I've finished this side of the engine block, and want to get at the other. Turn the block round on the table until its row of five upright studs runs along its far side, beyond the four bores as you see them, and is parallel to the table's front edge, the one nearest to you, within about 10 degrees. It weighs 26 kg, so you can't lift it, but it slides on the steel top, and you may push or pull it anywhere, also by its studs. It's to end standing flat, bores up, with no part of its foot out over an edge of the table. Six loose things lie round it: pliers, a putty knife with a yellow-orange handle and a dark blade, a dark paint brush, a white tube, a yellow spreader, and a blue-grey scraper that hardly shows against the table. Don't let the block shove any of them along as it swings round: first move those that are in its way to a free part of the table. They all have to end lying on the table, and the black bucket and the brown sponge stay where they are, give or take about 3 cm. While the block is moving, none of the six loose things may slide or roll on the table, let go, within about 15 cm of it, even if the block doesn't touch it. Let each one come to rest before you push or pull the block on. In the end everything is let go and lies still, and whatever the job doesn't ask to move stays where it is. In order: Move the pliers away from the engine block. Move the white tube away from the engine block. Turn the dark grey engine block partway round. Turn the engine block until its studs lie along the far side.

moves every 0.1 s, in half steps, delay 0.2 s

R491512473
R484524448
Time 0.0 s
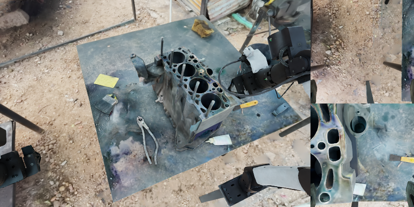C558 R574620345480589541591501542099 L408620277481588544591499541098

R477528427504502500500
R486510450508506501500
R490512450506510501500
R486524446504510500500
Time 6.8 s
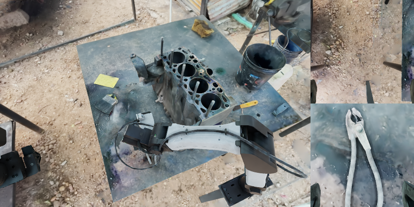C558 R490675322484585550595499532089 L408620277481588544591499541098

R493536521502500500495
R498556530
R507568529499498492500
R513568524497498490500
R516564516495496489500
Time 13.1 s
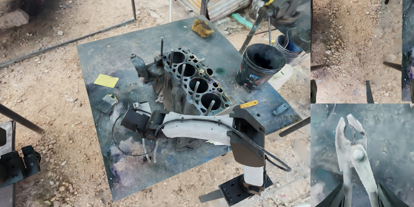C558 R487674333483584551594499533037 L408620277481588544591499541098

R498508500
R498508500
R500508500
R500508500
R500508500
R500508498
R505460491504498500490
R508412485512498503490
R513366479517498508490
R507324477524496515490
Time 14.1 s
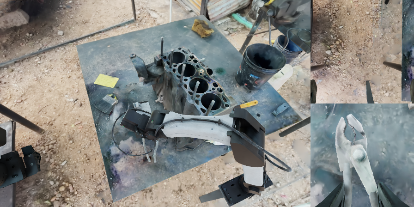C558 R489673333486585551594496533037 L408620277481588544591499541098

R502354484520496519490
R506358487520498517490
R518368484519498508490
R517352476521496507490
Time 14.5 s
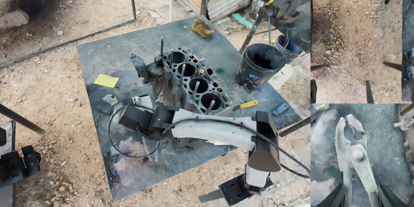C558 R489652330479578559594499535037 L408620277481588544591499541098

R515328474525496513490
R521316478526496515490
R526318481528496516490
R542330487529496514490
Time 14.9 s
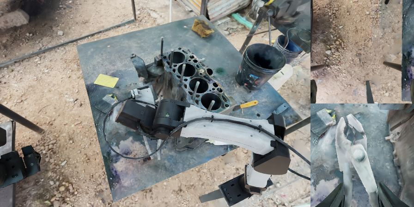C558 R490631326477573565593497537037 L408620277481588544591499541098

R556338491529496512490
R580352502523494507490
R598360510517494506490
R603388517510492501490
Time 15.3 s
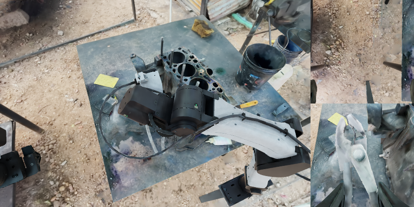C558 R495607324471563572592498538037 L408620277481588544591499541098

R602414525504494500490
R594442524499492496490
R565466512497490496490
R561476510494488497490
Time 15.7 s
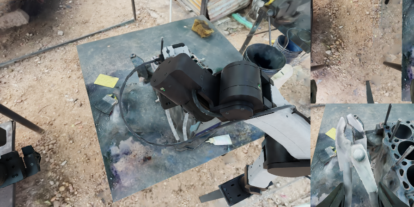C558 R511591328470559575592498539037 L408620277481588544591499541098

R569480512494486497490
R585478516492488497490
R567484508495488495490
R561492510493484495490
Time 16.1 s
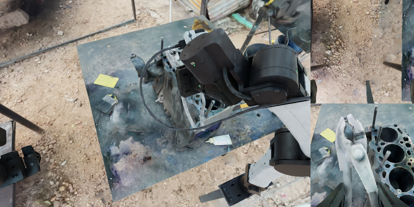C558 R522587333469560574592499540037 L408620277481588544591499541098

R558498517491482493490
R570498523491484493490
R551498508493482495490
R549500510494482497490
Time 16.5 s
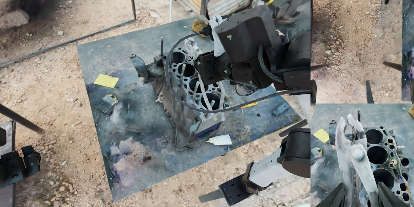C558 R534585339470562572592498540037 L408620277481588544591499541098

R552502516494484499490
R561506528494488499490
R538508519494484499490
R530514522494484499490
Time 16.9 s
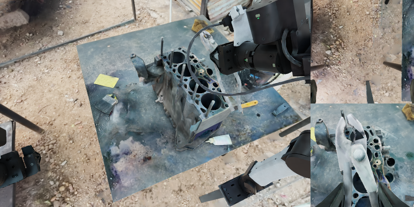C558 R546583345471563572592498539037 L408620277481588544591499541098

R531518530494486501490
R542522539494488501490
R527518525494486501490
R523520527494486501490
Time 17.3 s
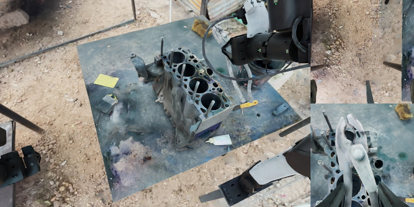C558 R555585353474564572593497537037 L408620277481588544591499541098

R522522537494486503490
R532530552494490501490
R517534542492488501490
R515540544490486501490
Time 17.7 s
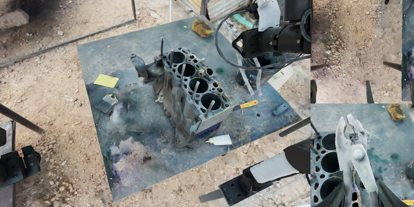C558 R564585360476563573594497534037 L408620277481588544591499541098

R520540549492488503490
R531540560494490503490
R517540544492490503490
R513546544491488505490
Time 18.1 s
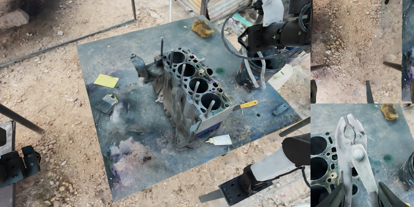C558 R571589369478564573595496532037 L408620277481588544591499541098

R514550548493490505490
R523556557493492505490
R513554542489492505490
R509562541489492505490
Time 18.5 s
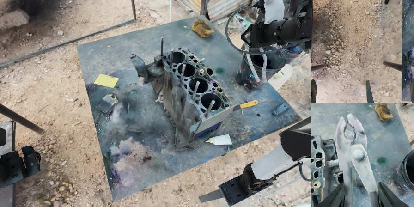C558 R577594378480565574595495530037 L408620277481588544591499541098

R509566543491492505490
R514574550489492505490
R508568537487492504490
R502574534485490504490
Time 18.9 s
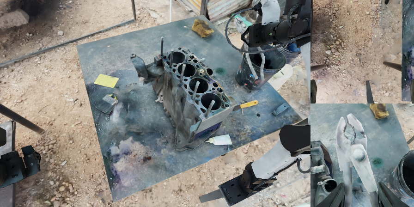C558 R582601386482566573596495528037 L408620277481588544591499541098

R498576534485490504490
R499586538483490504490
R496578530483490504490
R493582525483490504490
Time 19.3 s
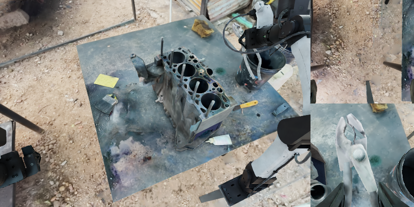C558 R584611393483570569596496528037 L408620277481588544591499541098

R489582525485490504490
R491592527486490502490
R490584519485492504490
R486588514484492502490
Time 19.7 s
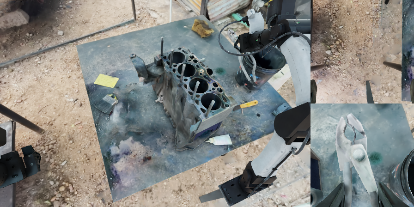C558 R585621398484574565596496529037 L408620277481588544591499541098

R484588516486492502490
R482598518486492502490
R483588510484494502490
R479592507482494502490
